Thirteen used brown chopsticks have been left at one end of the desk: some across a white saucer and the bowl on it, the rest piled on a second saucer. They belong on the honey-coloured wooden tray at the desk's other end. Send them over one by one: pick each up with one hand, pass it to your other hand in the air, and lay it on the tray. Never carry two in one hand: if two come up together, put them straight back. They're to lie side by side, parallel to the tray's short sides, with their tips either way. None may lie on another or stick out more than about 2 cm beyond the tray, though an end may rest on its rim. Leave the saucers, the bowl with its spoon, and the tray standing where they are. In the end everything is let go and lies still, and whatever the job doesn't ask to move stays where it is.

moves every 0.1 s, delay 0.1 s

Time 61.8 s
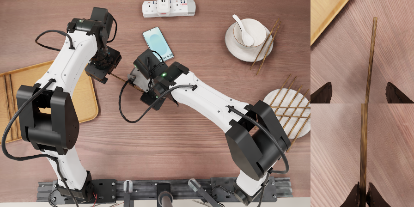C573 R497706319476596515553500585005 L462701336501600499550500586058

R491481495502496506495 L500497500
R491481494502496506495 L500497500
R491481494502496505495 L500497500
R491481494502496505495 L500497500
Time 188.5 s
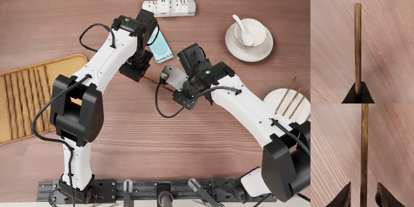C573 R520701316472595513550503587023 L486703336500600496550504587004

R527482490503507501500 L475496515
R537485487503513501500 L468497516502504500497
R545496480501518500500 L466498515503507500497
R548506476498521499500 L465498511502511500497
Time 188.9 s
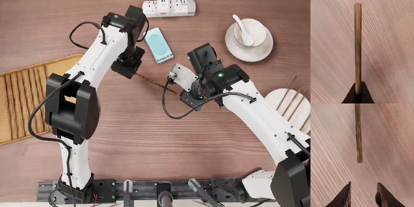C573 R529695313471594520558500581023 L477703340500600496550504586004

R549509476497524499500 L463499506502513500497
R549509478498526499500 L462498503502514500497
R548509477498528499500 L462496501503515500497
R548510476498529498500 L463491501504516500497
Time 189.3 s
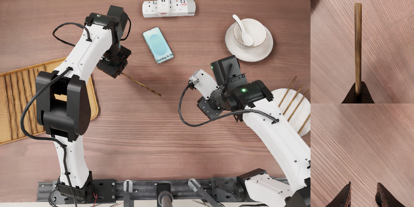C573 R542695307476593526576501565023 L465707340500600493558506581004

R547510477498529498500 L463489501505517499497
R547511477498529498500 L463490501505518500497
R546511477498530498500 L463491500504518500497
R545512477497530499505 L463492500504519500497
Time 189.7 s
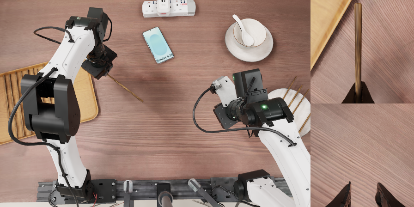C573 R553695303483593531589501545023 L455707339501600494567504574004

R544512477497530499505 L462492501504519500497
R543512476497529499500 L462492501504519500497
R542512476497528499500 L463492501504519500497
R541512476498528499500 L463492500504519500497
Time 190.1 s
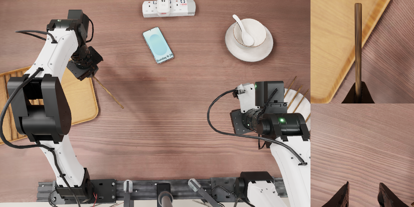C573 R566696298492594534598502518027 L443709339501600493577503564004

R541513475497528499500 L463492500505519500497
R541514474497528499500 L463492500505519500497
R541514474497528499500 L463492500504518500497
R540514473497527499500 L463492500504518501497
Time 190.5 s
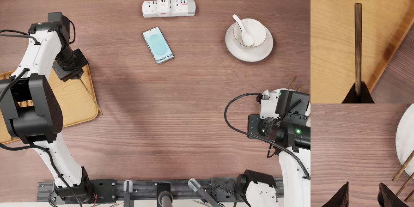C573 R581696292504593536599502485027 L430710337502600494586501551004

R539514472497526500500 L463493501504518501497
R539514472496525500500 L463494502504517501497
R537514472496523501500 L462495503504517501497
R536514473497520501500 L461499504504516501497
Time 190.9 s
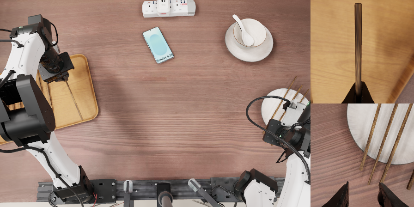C573 R596697285515593532590501456027 L419710335503600494592500540004

R534515474497518501500 L462502506504515501497
R521513483498511501500 L473502508503512501497
R517516486499508501500 L479507508503510501497
R516518488499507501500 L482510509503508501497
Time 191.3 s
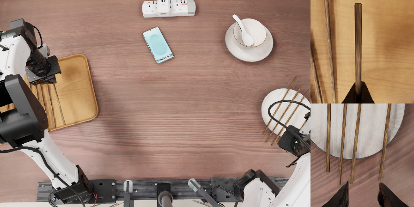C573 R604698281519594529583500444027 L412712335503600495595499532004

R516521487499508501500 L482511508503506501497
R508520488498505502500 L485510504501504501497
R503520491498503502500 L489510503501504501497
R500520493 L493510503501503501497
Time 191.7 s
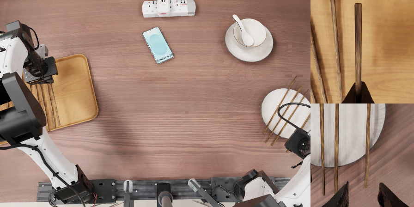C573 R610702280521594527579500439027 L409715337502600498596499529004

R498522494 L494512501
R497521493499501503500 L495513497
R497520493 L496514497
R497519493 L495513497
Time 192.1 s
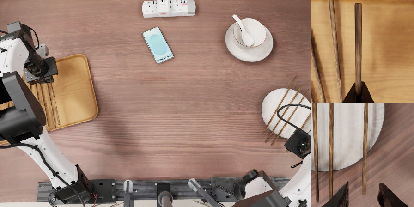C573 R611705280521594527579500438027 L409717338501600499596499528004

R497519494 L495513497
R496517494 L495511497
R495515493 L496509497
R495512493 L496507497
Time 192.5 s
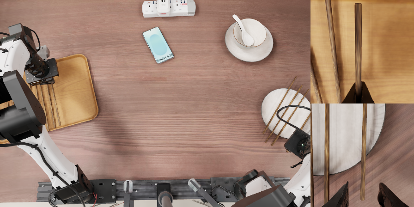C573 R611707280520594527579501439027 L409719338501600499596499528004

R495511493 L495506498
R495511493 L495505498
R495511493 L495505498
R495511493 L495505498
R495511493 L495505498
R496508495 L495505498
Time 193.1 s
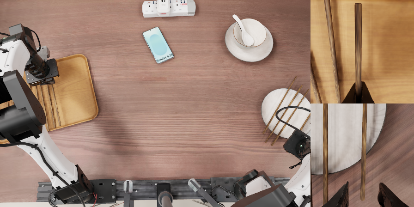C573 R610709278519595526579501438027 L409719337502600499596499528004

R499503498 L495505498
L496505498
L498503499
hold
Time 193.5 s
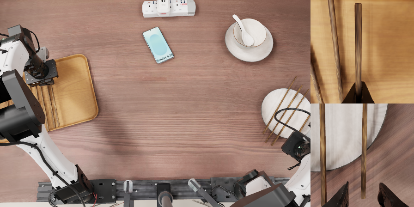C573 R610710278519595526578502438027 L408720337502600498596499527004

hold
hold
hold
R498504497 L500501500499500500514
R497509495500499499500 L500501500499500500511
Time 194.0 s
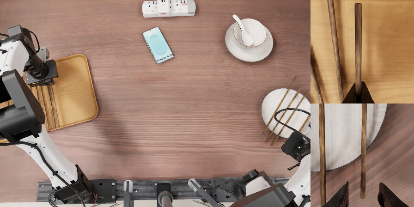C573 R610711278520594527578501438027 L408720337502600498596499527010

R496508495 L500500500500500500507
R497508497 L500498501
R499508498 L500498501
R499509498 L500498501
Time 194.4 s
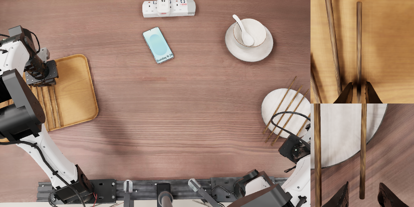C573 R609713277520594527579501438027 L408721337502600497596499527014

R498507498 L500498501
R499507500 L500498501
R500508501 L500498501
R499509500 L500498501
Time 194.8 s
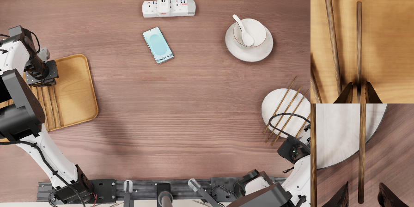C573 R610715277521594527579500438027 L408721337502600497596499527014

R498508499 L500498501
R498506500 L500498501
R498504500 L500498501
R498503500 L500498501
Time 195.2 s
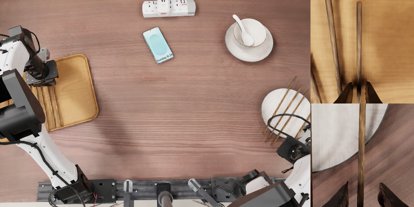C573 R609717277521594527579500439027 L408721337502600497596499527014

R498503500 L500498501
R498503500 L500498501
R498503500 L500498501
R498502500 L500498501
R498502500
R499502500
R499501500
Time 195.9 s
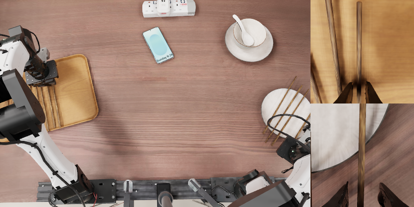C573 R609717277520594527579500439027 L408721337502600497596499527014

R498501500
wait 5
R499501500500500500472
R499501500500500500472
R499501500500500500491
R500501500500500500495
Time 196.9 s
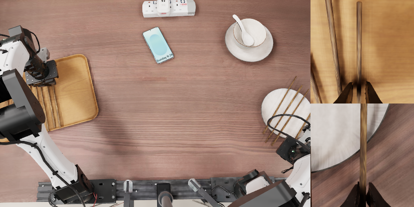C573 R609717277520594527579501439005 L408721337502600497596499527014

R500501500500500500495
R500501500500500500495
R505485503502500498495 L497483507503500501500
R510469507503500495495 L494466513506500503500
R505458512504496494495 L496459515507500503500
R502452516504493493495 L500457513507500503500
